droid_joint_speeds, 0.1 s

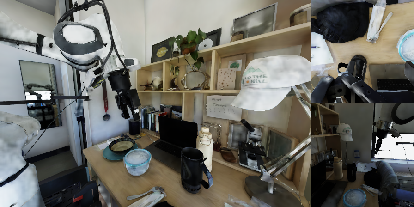R joints -9 -49 -9 -150 -15 114 -13, 331 -151 381, 20 -17 -97, 1 99 -17, 79. Camera 165 -481 483, 65 75 -13, 76 -65 0

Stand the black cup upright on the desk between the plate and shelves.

[0.16, 1.07, -0.18, 0.56, 0.20, 0.32, -0.07, 0.19]
